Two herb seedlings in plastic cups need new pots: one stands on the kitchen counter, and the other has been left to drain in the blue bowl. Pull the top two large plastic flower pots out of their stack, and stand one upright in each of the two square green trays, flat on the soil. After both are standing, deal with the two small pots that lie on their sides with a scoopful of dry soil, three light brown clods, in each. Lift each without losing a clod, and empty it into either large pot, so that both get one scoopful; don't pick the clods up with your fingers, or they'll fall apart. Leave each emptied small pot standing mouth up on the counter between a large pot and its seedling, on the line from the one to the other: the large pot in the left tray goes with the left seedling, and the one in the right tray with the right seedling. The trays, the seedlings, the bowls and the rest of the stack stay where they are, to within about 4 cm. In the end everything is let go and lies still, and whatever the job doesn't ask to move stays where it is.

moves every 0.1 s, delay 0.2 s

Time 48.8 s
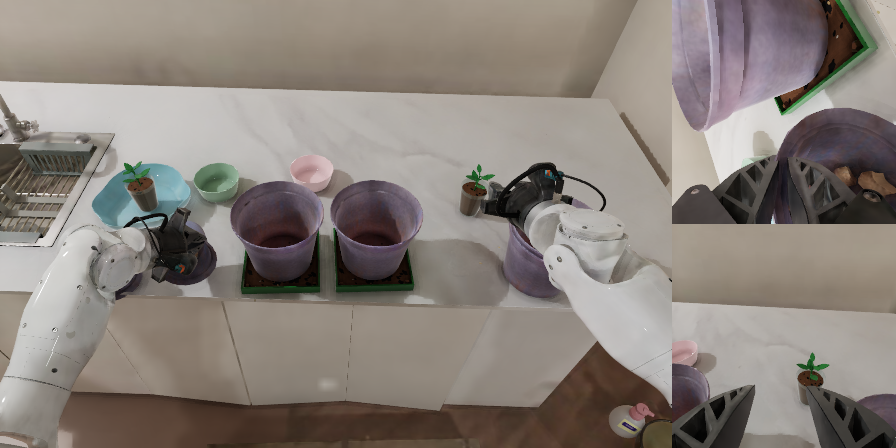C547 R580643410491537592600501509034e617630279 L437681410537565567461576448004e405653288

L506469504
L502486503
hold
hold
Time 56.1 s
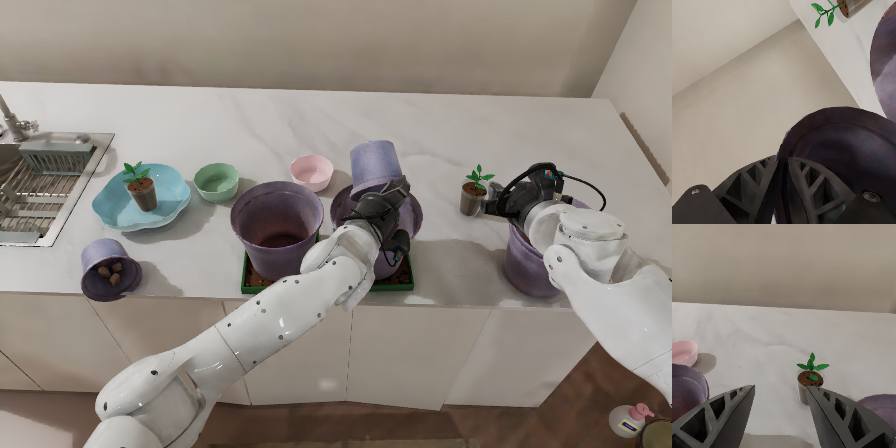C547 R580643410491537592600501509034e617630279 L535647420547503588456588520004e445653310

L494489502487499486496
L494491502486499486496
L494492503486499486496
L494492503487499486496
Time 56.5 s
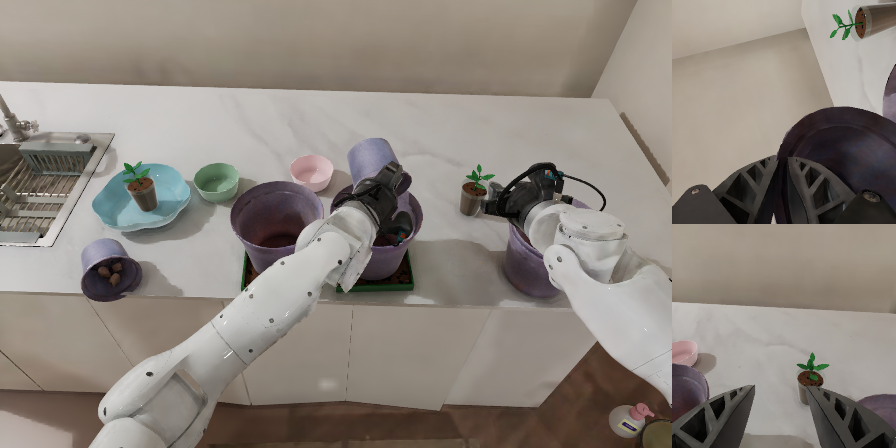C547 R580643410491537592600501509034e617630279 L533643421548511587476597501004e447653310

L494493503487499486496
L494494503486498485496
L493495504486497485496
L492497504486497486496
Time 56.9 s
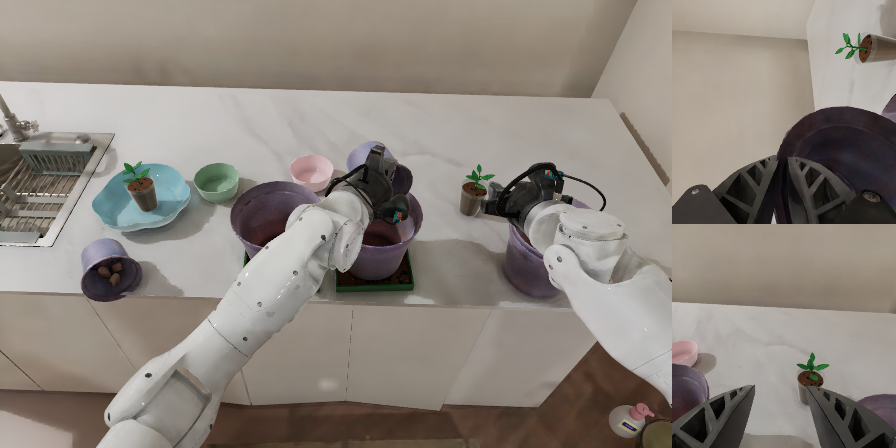C547 R580643410491537592600501509034e617630279 L531641422550518585496598481004e449653310

L492499504487496486496
L493499504487496486496
L494501503486496486496
L492500504486495486496
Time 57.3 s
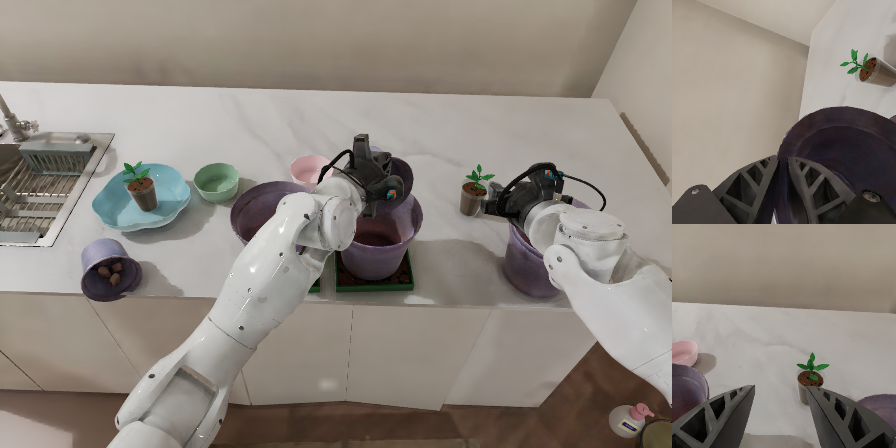C547 R580643410491537592600501509034e617630279 L528640423550524583517591463004e452653310

L493501504487494486496
L493503504487493486496
R494499501501498499500 L494504503487493486496
R487497503501497500500 L493504503487494487496
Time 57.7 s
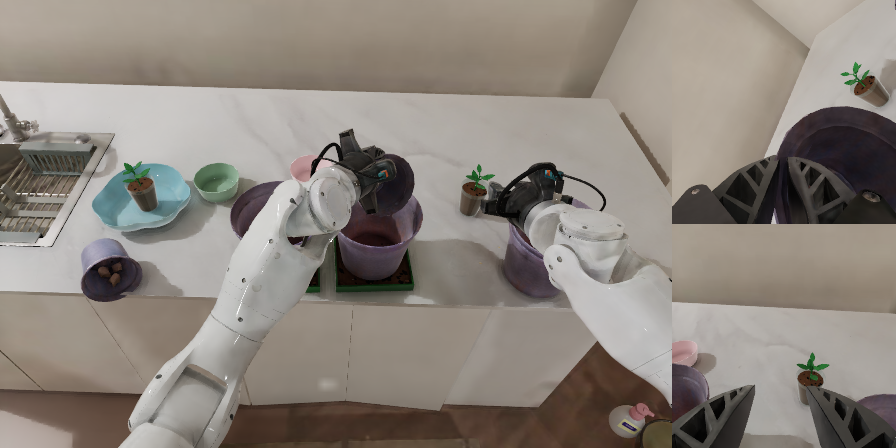C547 R580643410491537592600501509034e617630279 L526640424549530582537577449004e456653310

R476496505501494501500 L493504503487494487496
R469495506501492501500 L493504504487493486496
R466494507501492500500 L494502504487493486496
R464493508502492501500 L493502504487493486496
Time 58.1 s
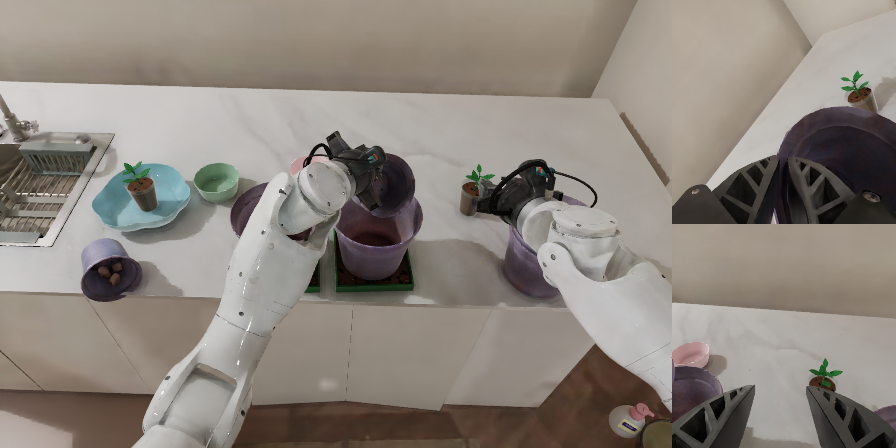C547 R573642411485536592599501515034e616631281 L523642425548536580556558440004e461653310

R463492508502492501500 L493501504487493486496
R464493508501492501500 L493502503487493486496
R464492508501492501500 L493502504487493487496
R467493507502492501500 L494502504488494488496
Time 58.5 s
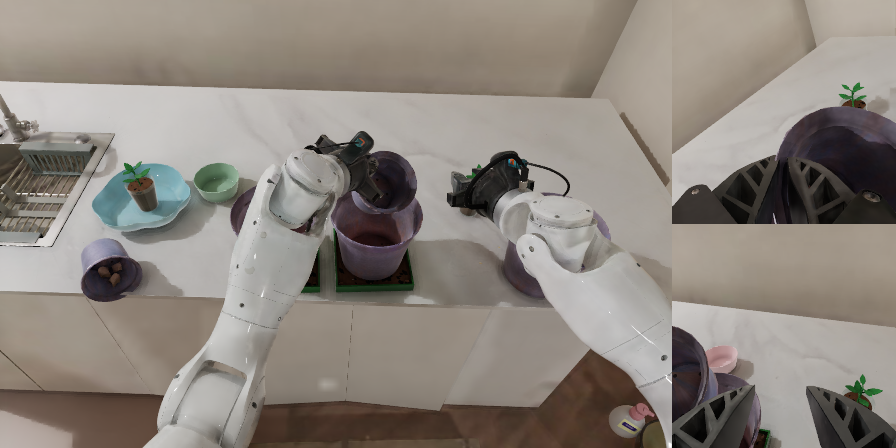C547 R560640414475534591597501526034e612634287 L521644426548541577571534438004e465651310

R476495505501495501500 L496500503492496492496
R482496504501496501500e491507510 L496501502494497493496
R483496504501496500500 L497501501494497493496
R484499503500496500500 L497501502495497494496
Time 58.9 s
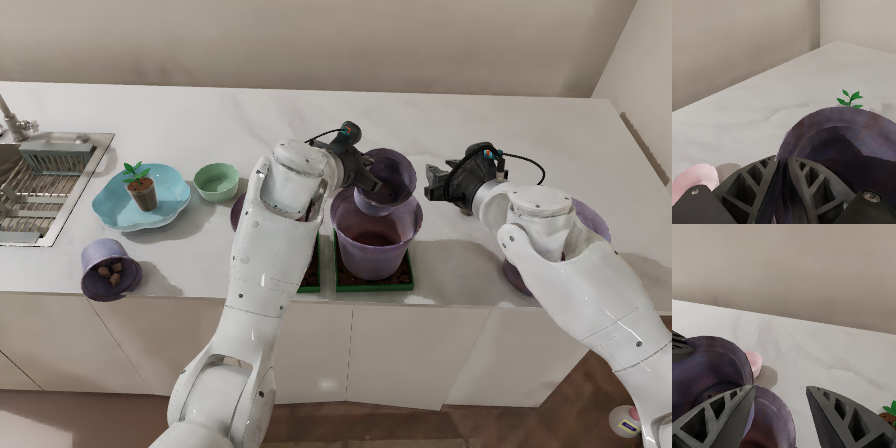C547 R549637416467532589594501535034e608635292 L519645427549545575579514440004e469649311

R486500503500497500500 L498500502496498495496
R490498503 L498500501496498496496
R493499501 L498500501498498498496
R494499501500498500500 L499499501498499498496
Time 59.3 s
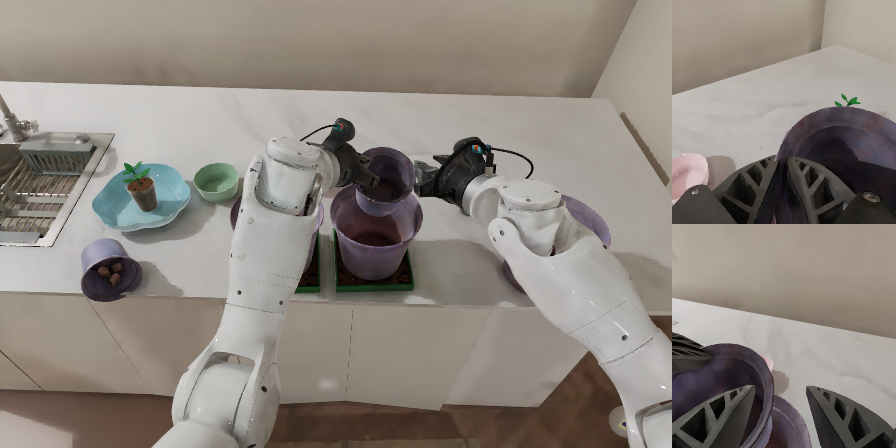C547 R544636417463532587592501539034e606637295 L518645428550547573582504442004e470648311

R493500501 L499500500498499497496
R493499502500498500500 L498500501498499497496
R492499502 L499500500497499497496
R495500501 L499501501498499498496
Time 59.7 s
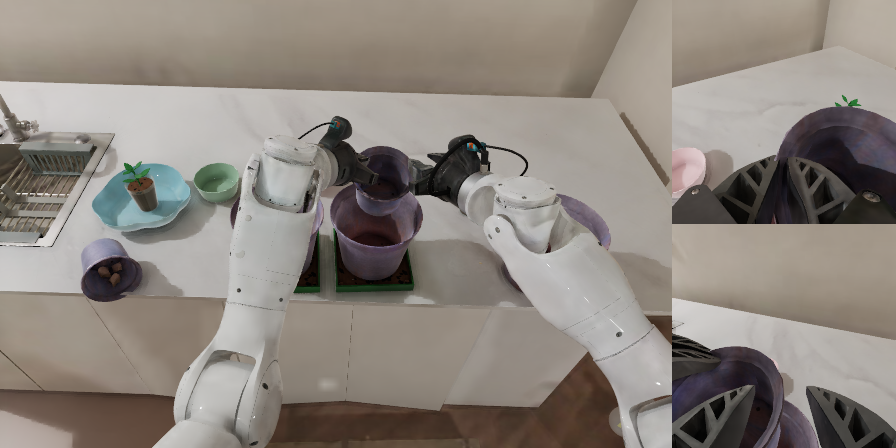C547 R541636418461531586591502541034e605637296 L518645428550547573583499444004e471647311

R497500500
hold
hold
hold
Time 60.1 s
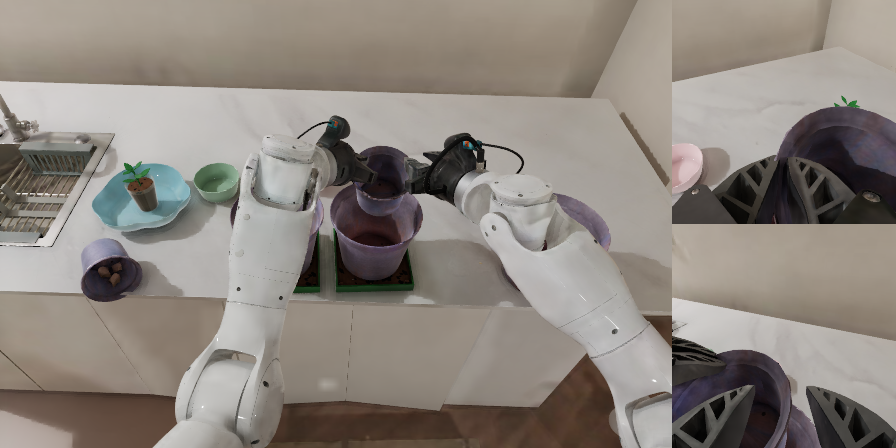C547 R540635418460531586591502542034e604637297 L518646428550548572583496445004e471647311

R498506504501500499500
R496511507501500498500
R495515509
R495514510501500498500
R496510508
R497508506500500500493
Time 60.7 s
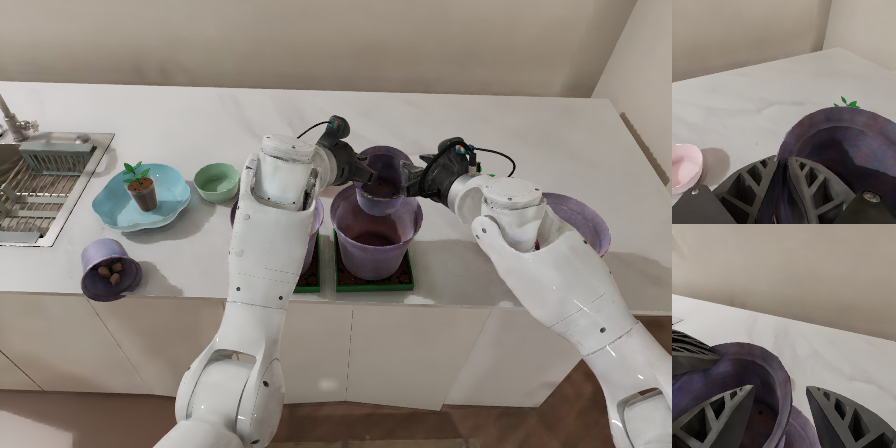C547 R539640421461531587591499541034e602638298 L518645428550547572583496445004e471647311

R498507505500500500493
R499508504500500500495
R498505503
R499505503
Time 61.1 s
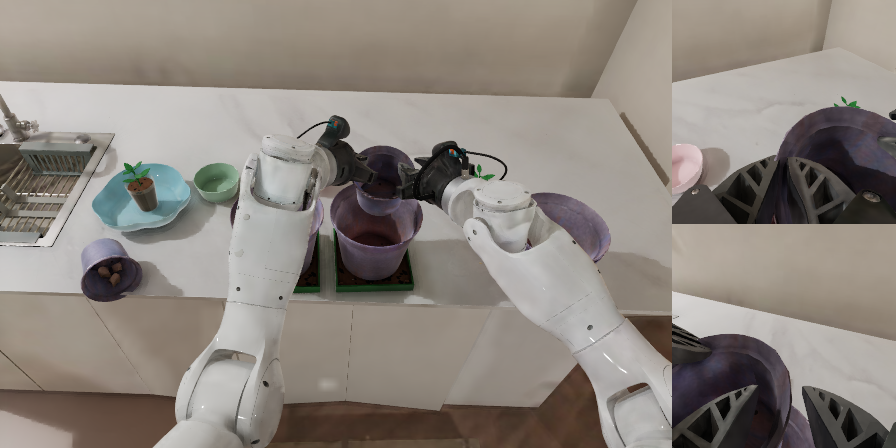C547 R538643423462532587591498541028e601639300 L518645428550547572583496445004e471647311

R499507503
R499507504
R499507503
R499504501500500500472
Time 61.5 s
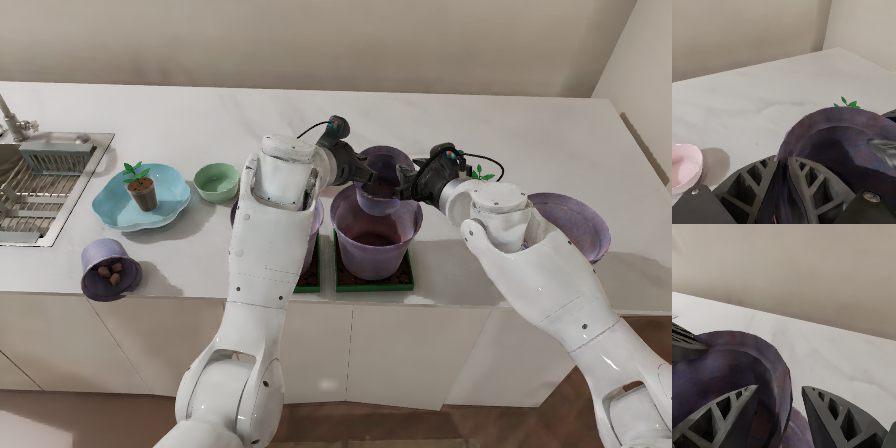C547 R537645425461531587591498541028e600639300 L518645428550547572583496445004e471647311

R500502500500500500472
R501502500500500500484
R501502500500500500491
R501503500500500500492
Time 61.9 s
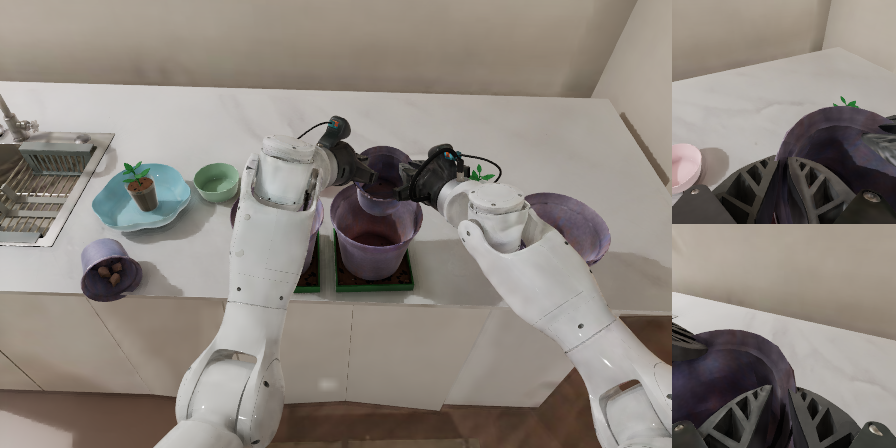C547 R537645425461531587591498541009e599639301 L518646428551548572583496444004e472647311

R501503500499500500492
R501503499
R500502499
R500502499
R501502499
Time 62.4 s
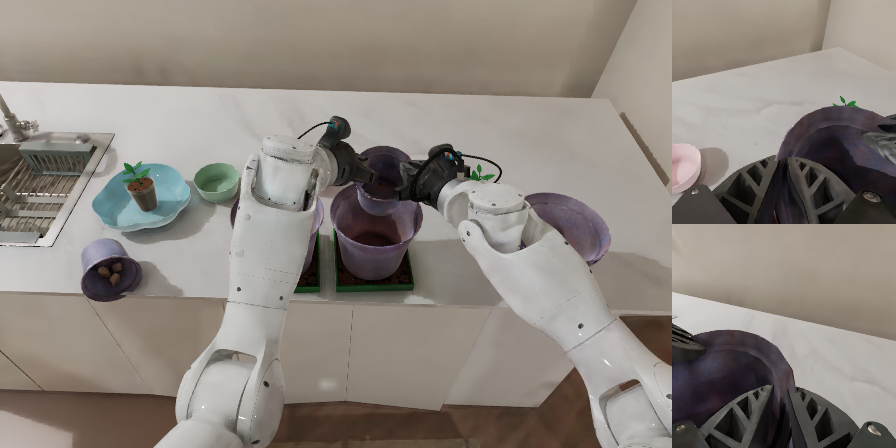C547 R537645425462531587591498541008e599639301 L518646428551548572583496444004e472647311

R501502499
R500502499
R500502499
R501502499
R501502500 L499499500500499500524
R500502500 L499499500500499500524
R500502499500500500494 L499500500500500500517
L502501499
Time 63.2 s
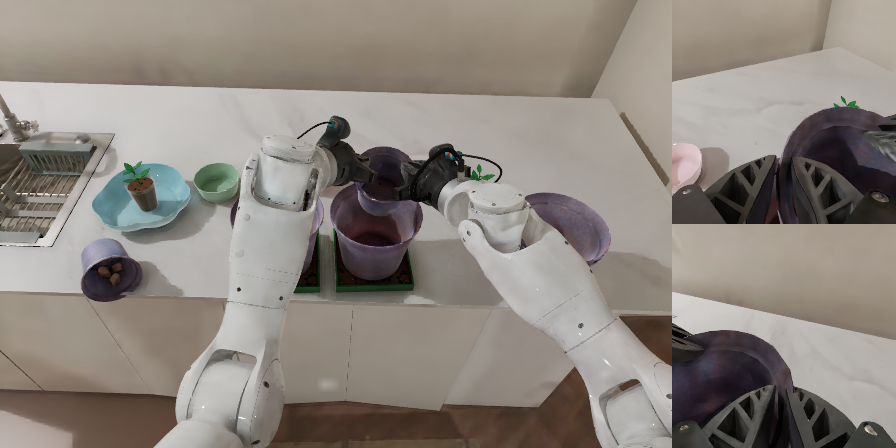C547 R537646425462531587591498541005e599639301 L517645428550548572583496445017e472647311

L502501499
L503501499
L503501499
L501495496
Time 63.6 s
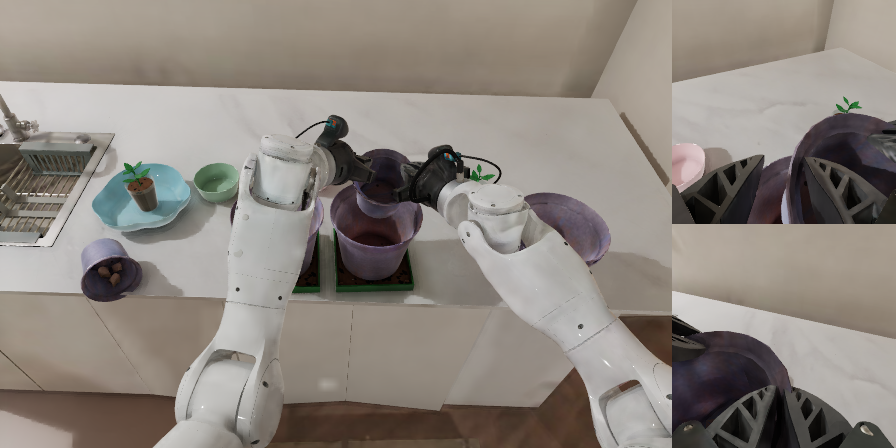C547 R537646425462531587591498541003e599640301 L517645428550547573584496445026e471647311

L500490493
L497482489
L497479486
L498479487
L501481488499501497500
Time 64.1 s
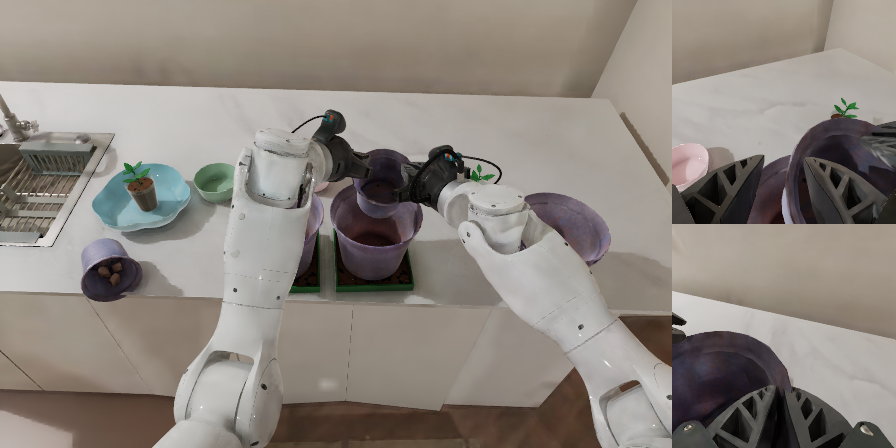C547 R537646425462531587591498541003e599640300 L515640425549548573584498445026e472647311

L499490494
L503495497
L503500498
L503501498
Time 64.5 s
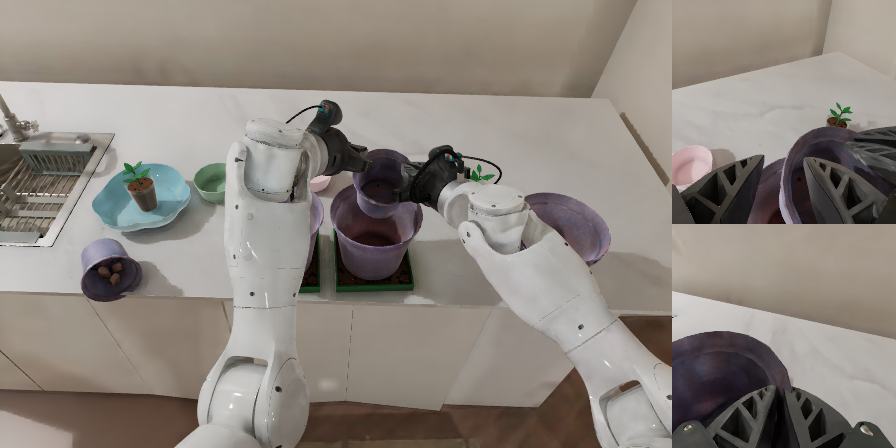C547 R537646425462531587591498541003e599640300 L514634422549548573584497445026e479645309

L502501499
L502501499
L502501499
L502501499
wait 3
R506500503499503500497 L492504498501502502500
R513500506497506501497 L483509497502503506500
R519500510496509502497 L471514497504504510500
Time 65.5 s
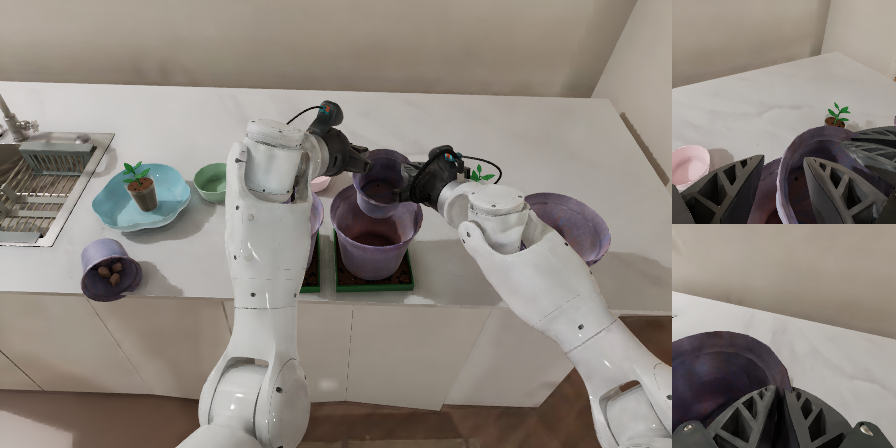C547 R538646425462531587592498540003e599640301 L514635421551548572583496444026e478646309

R523498512496511502497 L469516494505506511500
R521498512496511502497 L468517494504505511500
R521498512496511502497 L468517494504505511500
R522499512495511502497 L468516494505506512500
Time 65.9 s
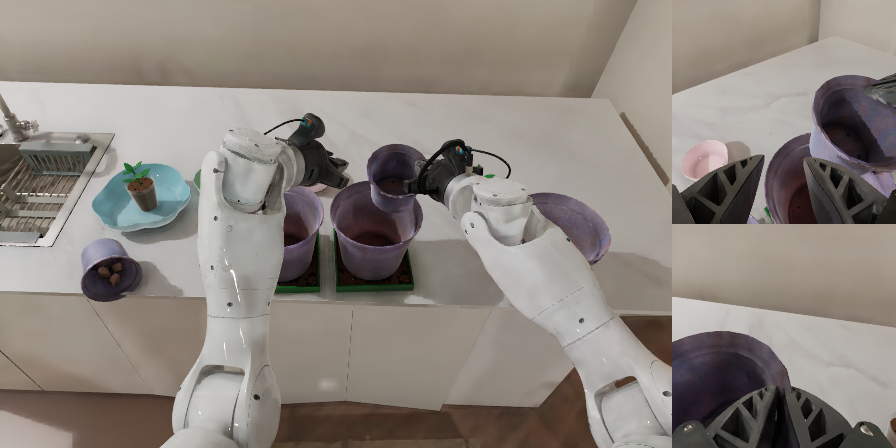C547 R546647429474536590596501527003e598640302 L504640419550551571578509438026e469651309

R523498512495511502497 L466517494504506512500e478512495
R521498512496512502497 L467517494504506511500e479511494
R520500512496512502497 L467516494504505510500
R519502512495511502497 L465518494504505511500
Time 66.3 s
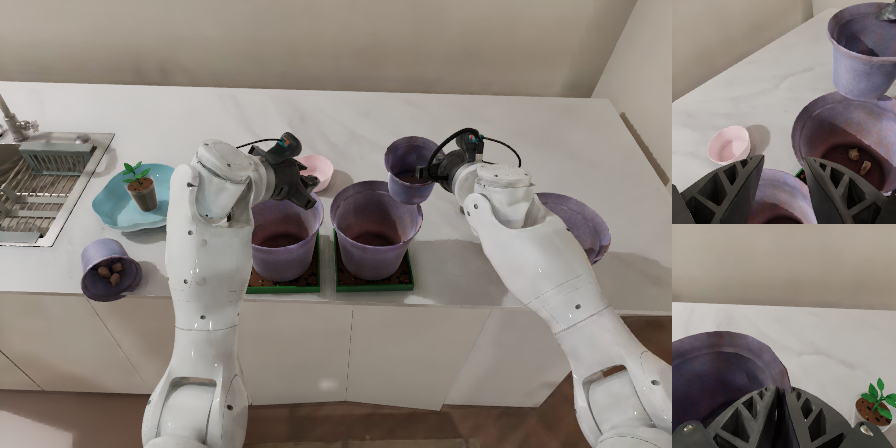C547 R556647434489541590599505510003e594639305 L491647416547554569570525433026e458656308

R519504511495511502497 L468517493505506512505
R517506511496511503497 L467517493505506512505
R516509510496511503497 L467518493504506511500e465506490
R515513509495512503497 L467518494504506511500e462505490
